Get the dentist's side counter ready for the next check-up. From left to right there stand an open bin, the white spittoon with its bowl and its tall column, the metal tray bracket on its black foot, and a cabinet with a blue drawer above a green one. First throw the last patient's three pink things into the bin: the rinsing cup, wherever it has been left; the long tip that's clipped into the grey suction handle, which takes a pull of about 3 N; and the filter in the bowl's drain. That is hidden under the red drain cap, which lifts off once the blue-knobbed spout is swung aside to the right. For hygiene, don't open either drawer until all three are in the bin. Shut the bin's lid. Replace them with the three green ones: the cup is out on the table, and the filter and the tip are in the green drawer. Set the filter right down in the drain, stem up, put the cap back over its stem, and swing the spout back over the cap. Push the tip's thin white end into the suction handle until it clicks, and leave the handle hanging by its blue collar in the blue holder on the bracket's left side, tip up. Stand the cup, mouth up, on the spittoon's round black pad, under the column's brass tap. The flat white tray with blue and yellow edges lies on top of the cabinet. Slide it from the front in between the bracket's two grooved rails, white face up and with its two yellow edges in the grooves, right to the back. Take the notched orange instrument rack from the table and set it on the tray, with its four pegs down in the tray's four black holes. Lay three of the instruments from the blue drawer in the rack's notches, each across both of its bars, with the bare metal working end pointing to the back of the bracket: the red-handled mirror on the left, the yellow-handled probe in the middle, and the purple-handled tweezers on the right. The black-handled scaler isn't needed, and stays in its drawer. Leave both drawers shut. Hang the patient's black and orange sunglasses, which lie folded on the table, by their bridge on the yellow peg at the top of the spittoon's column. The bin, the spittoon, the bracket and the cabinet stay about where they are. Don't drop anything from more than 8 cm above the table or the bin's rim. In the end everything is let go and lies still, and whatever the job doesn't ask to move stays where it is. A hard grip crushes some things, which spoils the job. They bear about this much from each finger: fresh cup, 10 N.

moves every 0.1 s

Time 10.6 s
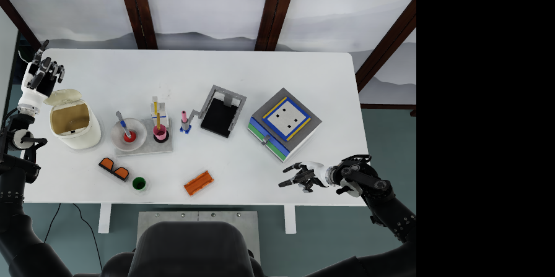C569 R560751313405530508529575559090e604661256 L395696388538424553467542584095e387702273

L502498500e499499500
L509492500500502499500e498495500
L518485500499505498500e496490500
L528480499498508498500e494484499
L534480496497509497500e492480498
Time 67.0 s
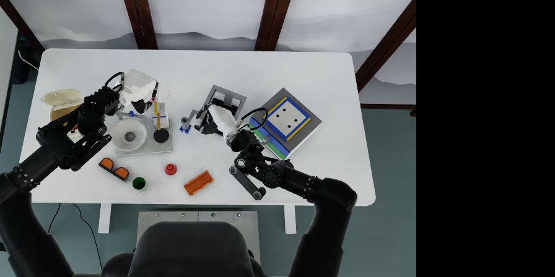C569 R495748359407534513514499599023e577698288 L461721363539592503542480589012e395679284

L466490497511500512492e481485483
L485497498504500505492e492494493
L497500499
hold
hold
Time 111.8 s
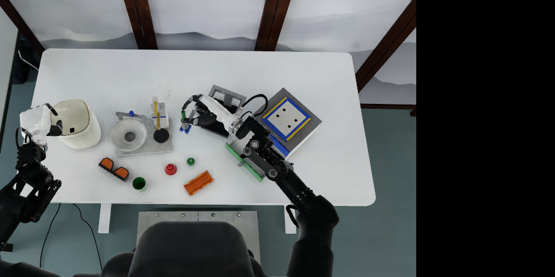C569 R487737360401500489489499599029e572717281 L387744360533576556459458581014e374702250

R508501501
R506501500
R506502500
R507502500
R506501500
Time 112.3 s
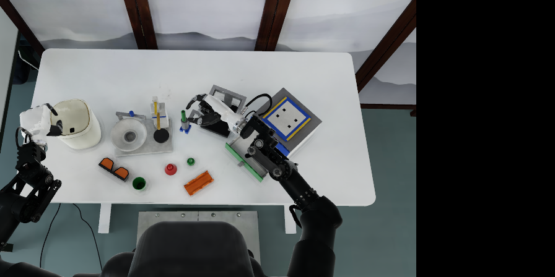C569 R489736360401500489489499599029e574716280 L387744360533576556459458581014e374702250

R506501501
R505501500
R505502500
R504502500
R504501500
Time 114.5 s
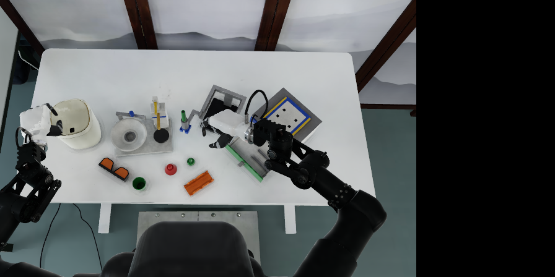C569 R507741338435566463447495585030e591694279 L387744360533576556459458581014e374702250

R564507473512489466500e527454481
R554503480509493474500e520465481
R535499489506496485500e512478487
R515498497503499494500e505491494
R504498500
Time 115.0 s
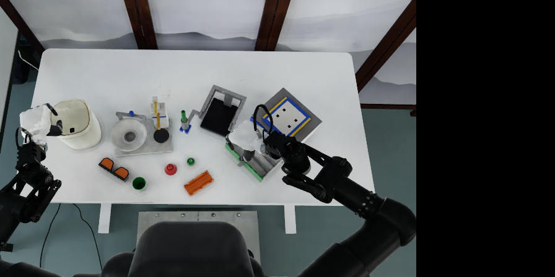C569 R525743330463587466439505579030e598680272 L387744360533576556459458581014e374702250

hold
hold
hold
R499505498500498498500e498500503
R497519492499494492500e492502510
R495537484498488484500e483504520
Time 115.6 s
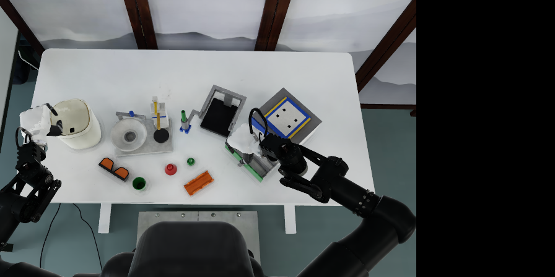C569 R526749328473589464435511575030e596681275 L387744360533576556459458581014e374702250

R495549479499482477500e474505527
R497552477501476472500e466505532
R500550479504471469500e458504533
R504543487508468467500e452502532
R505531497511467467500e449501528
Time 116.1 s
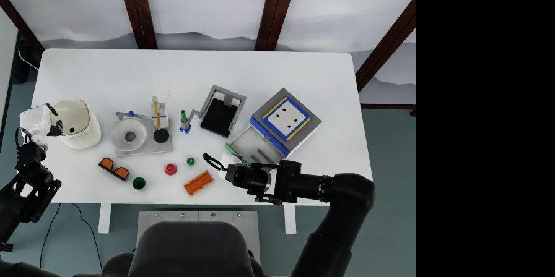C569 R531774319541587474425549544030e579682289 L387744360533576556459458581014e374702250

R503520506514466469500e448500523
R500510513515467473500e451499517
R495502516514471478500e457498512
R493498515511477483500e466498507
R492497509507486490500e478499504
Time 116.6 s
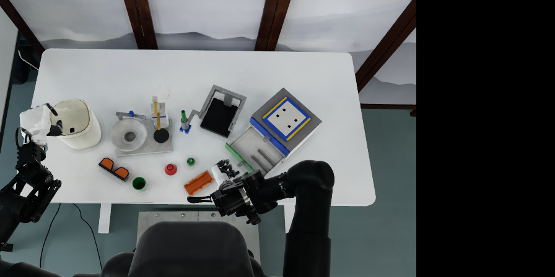C569 R532778325575562521434571523030e559682296 L387744360533576556459458581014e374702250

R495498503503494497500e491499501
R498499501
hold
hold
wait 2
R502504503
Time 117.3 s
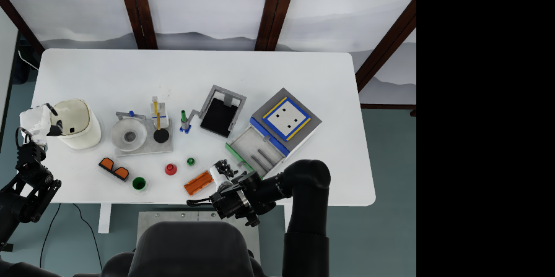C569 R531778325575561525434572522030e557682296 L387744360533576556459458581014e374702250

R504508505
R508507507
R510504508e493492501
R511501510e493489501
R505496513
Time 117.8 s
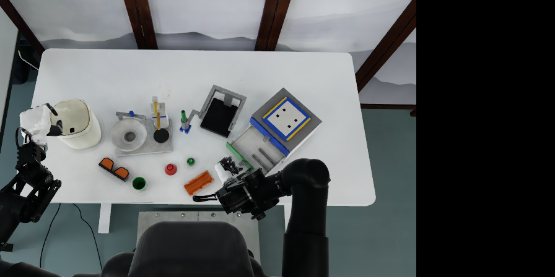C569 R535780329575561524434572522030e556680296 L387744360533576556459458581014e374702250

R509498512
R512498512
R512498512
R512499512
R512499512e497494500
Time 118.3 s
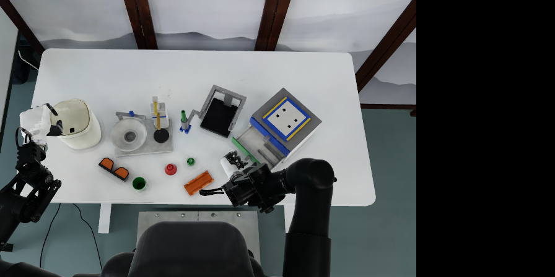C569 R541780334575561525434572522030e558678296 L387744360533576556459458581014e374702250

R512499512e495493500
R509498512
R509498512
R511498512
R512498512
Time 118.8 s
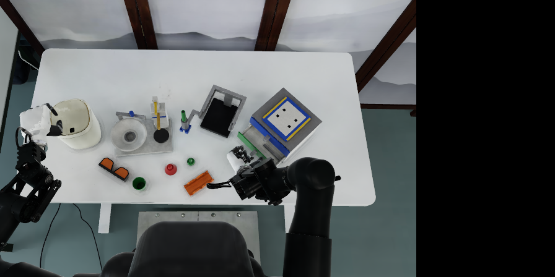C569 R546780339575561525434572521030e558676296 L387744360533576556459458581014e374702250

R512498512
R512499512e495496500
R512499512e493496501
R507498512
R508498512
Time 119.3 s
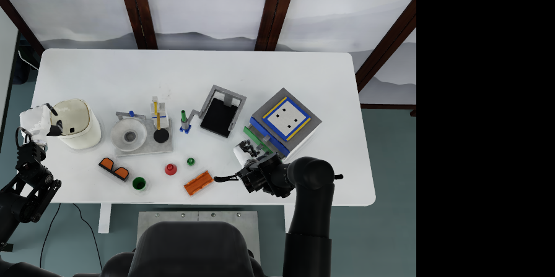C569 R551780344575561525434572522030e557675296 L387744360533576556459458581014e374702250

R510498511
R508499508
R507500506
R507501505e495500501
R507500506e494499501
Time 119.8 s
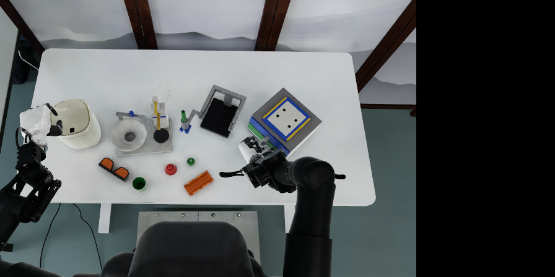C569 R555780347575561524434572522030e558675296 L387744360533576556459458581014e374702250

R503499507
R503498506
R503498505
R503498504
R501497502
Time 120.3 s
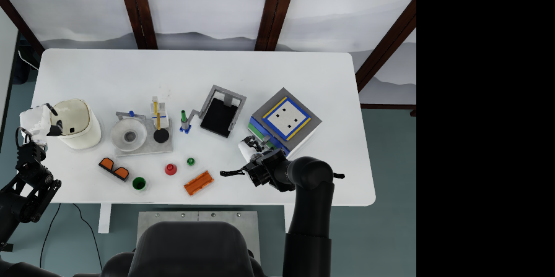C569 R555780347575562524434572521030e557674296 L387744360533576556459458581014e374702250

R499496501
R498496499
R496497498
R495498497
R495498498
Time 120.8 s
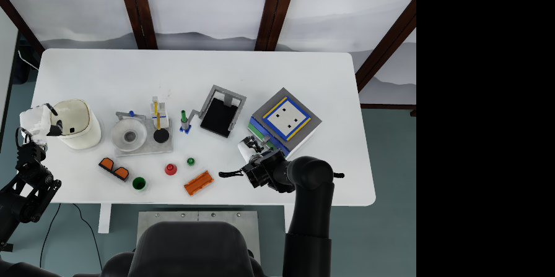C569 R555779346575561525434572522030e556673296 L387744360533576556459458581014e374702250

R496499498
R496499498
R496499498
R496499498
R497499498
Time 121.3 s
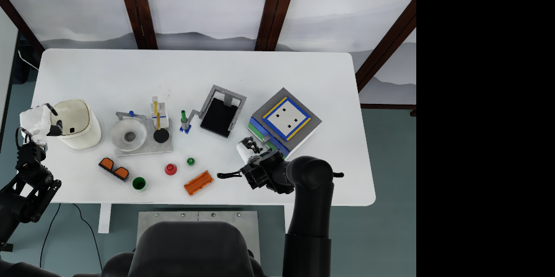C569 R553779345575561525434572522030e556673296 L387744360533576556459458581014e374702250

R498495499500500500529
R498491500500500500529
R499493501500501500516
R500497501
hold
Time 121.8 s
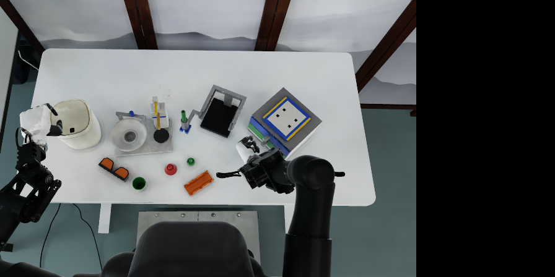C569 R553776345575561525434572522056e556671295 L387744360533576556459458581014e374702251

hold
L505501501500501499500e501500502
L519504503499503496500e502501506
L540508504498505492500e505501513
L559511504497508489500e507501519
L573513502496510487500e510500524
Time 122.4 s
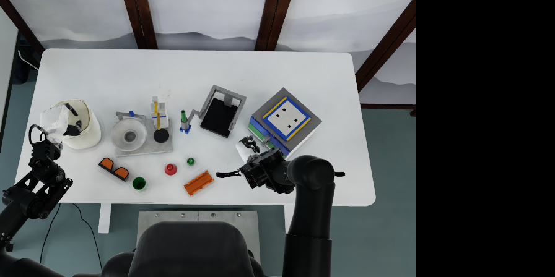C569 R553776345575561524434572522056e556671295 L405748361547573550461466586014e376702256

L582513498494512486500e512498528
L586513492492513487500e515495531
L586512486491513489500e517491533
L580512480490513491500e519488533
L571512475489512494500e520485531
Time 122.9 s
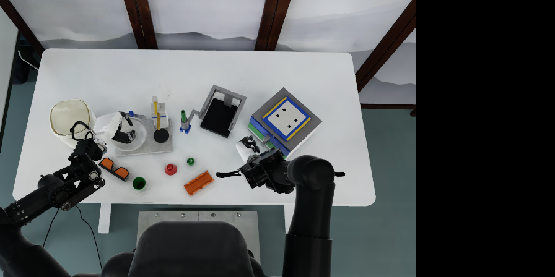C569 R553776345575561524434572523056e556671295 L446755354570567526476489596014e384698271

L559513473489510498500e520482529
L546513473490509501500e520481526
L532512475491507502500e518481521
L521511479493504503500e515483516
L512508484495503503500e512487512
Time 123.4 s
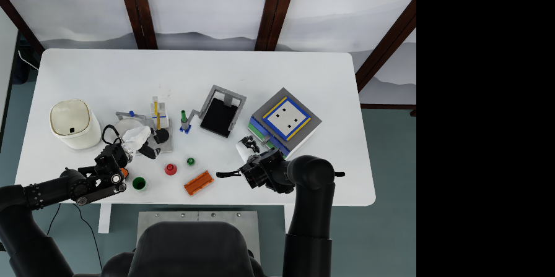C569 R553776345575561524434572523056e556671295 L464761342571570506486505599014e392690282

L507505490497502502500e507492507
L503502497e503497503
hold
hold
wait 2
L504502499500502501500e504499503
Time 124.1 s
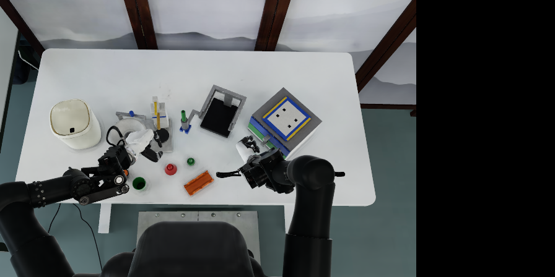C569 R553776345575561524434572523056e556671295 L466762340570571504488506599014e396688284

L515509496499505504500e515498510
L528517492499510507500e530496519
L536522490499514511500e543493524
L537523491501517514500e553489524
L534521494504518517500e560486520
